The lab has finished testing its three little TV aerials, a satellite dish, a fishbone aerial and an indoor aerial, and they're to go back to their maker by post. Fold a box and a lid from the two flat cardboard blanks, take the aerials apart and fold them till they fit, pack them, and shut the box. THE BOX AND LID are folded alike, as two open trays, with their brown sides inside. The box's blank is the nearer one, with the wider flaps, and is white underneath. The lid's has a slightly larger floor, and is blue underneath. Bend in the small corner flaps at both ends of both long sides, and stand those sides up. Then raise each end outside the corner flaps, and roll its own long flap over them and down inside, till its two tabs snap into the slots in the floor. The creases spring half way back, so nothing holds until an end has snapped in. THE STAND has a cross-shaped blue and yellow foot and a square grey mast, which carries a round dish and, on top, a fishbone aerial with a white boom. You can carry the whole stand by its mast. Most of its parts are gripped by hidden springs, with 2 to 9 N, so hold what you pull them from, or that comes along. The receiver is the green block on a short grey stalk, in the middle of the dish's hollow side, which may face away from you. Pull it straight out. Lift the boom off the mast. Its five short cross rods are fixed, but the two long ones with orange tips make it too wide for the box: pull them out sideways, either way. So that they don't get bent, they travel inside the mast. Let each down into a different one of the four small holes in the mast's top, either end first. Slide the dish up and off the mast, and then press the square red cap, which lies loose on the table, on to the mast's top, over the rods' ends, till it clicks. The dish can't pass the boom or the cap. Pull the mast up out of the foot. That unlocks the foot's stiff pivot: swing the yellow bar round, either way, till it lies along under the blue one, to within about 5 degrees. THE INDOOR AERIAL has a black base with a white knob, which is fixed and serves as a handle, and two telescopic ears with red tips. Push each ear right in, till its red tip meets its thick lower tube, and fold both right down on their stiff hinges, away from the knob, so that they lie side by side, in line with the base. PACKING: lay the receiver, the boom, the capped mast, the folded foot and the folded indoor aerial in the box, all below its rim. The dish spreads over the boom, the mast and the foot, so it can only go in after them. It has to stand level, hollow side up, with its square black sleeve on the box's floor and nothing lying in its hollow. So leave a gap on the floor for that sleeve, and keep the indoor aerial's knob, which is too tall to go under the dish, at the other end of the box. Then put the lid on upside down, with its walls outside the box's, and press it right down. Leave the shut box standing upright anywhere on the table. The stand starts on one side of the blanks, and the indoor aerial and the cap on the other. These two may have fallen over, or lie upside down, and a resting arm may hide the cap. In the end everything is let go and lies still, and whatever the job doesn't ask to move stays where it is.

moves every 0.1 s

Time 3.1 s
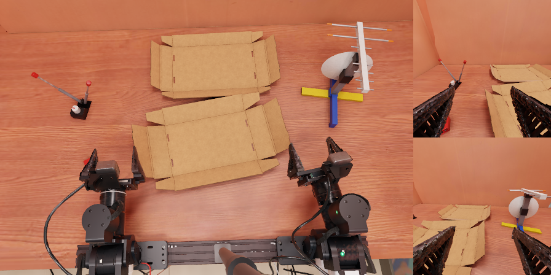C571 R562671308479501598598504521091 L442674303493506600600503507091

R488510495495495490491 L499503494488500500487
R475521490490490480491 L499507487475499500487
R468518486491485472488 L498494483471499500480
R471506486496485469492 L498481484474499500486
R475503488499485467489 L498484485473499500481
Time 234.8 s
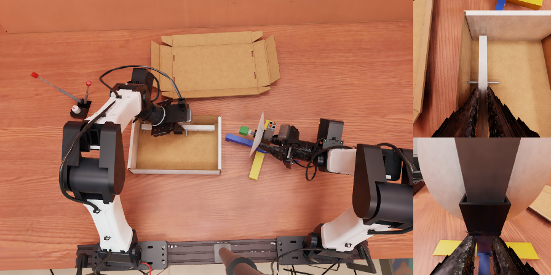C571 R538706318408527529530500595020 L480714334558582499498500400014

R500501498 L499497503
R500501498 L499497503
R500501498 L499497503
R500501498 L499497503
R500501498 L499497503
R500501498 L499497503
L500497502
L501498501
L501498500
hold
hold
L501498500
L501498500
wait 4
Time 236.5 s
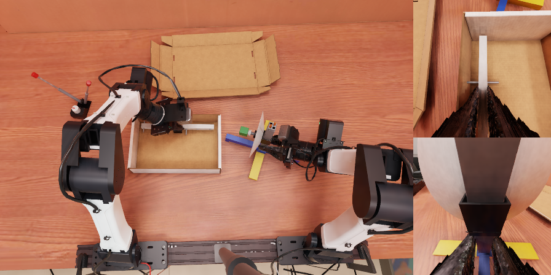C571 R538706318408527528529500596020 L480714335558581500498501400014

hold
hold
hold
L500500500501500500508
hold
L500501500500500500514
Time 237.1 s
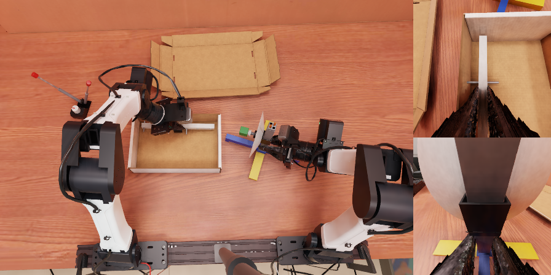C571 R538706318408527528529500596020 L480714335559581500498502400016

L500502499500500500508
L496493501
L491485502
L488477505
L488473506
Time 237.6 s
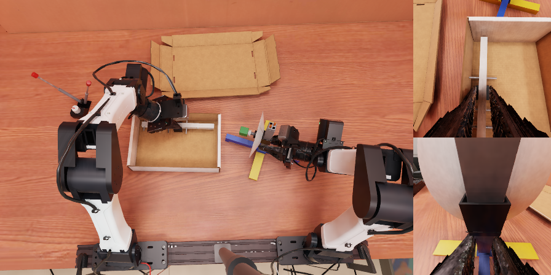C571 R538706318408527528529500596020 L477710336559581499499500400022

L490460506
L492448504503501501500
L497434504505501500500
L502427503506501500500
L525441498504508495506
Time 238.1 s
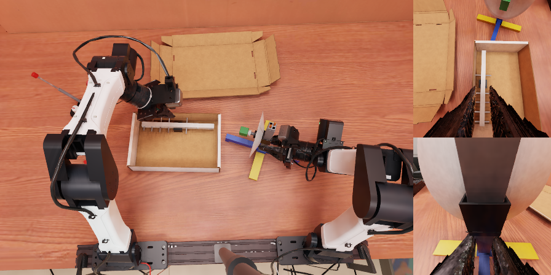C571 R538706318408527528529500596020 L475689337559581498498499400023

L546457493502514489506
L565476487499519485510
L575489484496521483508
L574502483494520485509
L570507482494518486506
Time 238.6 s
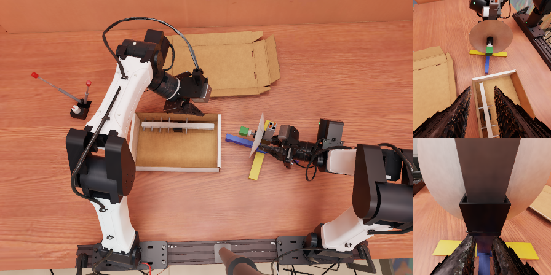C571 R538706318408527528529500596020 L500679334570569483475502403038

L560515482495511490500
L551523483497506494500
L530521485494501499500
L513516484491499502500
L504510490493499502500
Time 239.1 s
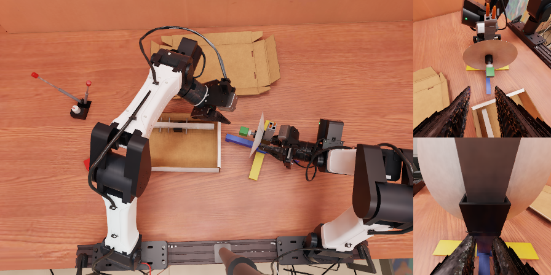C571 R538706318408527528529500596020 L515683331574563478467505406040

L501509491494499502500
L501509492495499502500
L500509492495499502500
L500508492495500502500
L500508492495500502500
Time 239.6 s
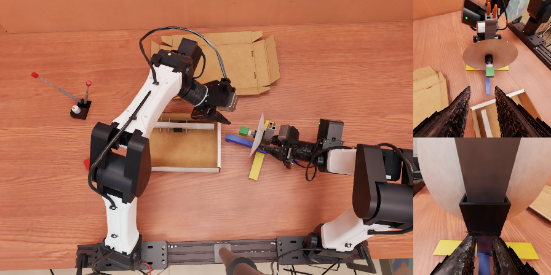C571 R538706318408527528529500596020 L515683330574563477468504405040

L501508493496500502500
L501508494497500502500
L501508493496500502500
L500508493496500502500
L500508493496500502500
L501508493496500502500
L501508493496500502500
L501508493496500502500
L500508493496500502500
L500508493496500502500
L500507493496500502500
L500507494496500502500
L501507494497500502500
L501507494497500501500
L501507494497500501500
L500507493496500502500
L500506494497500502500
L501506495497500501500
L509513488497499502507
L515519481497499502508
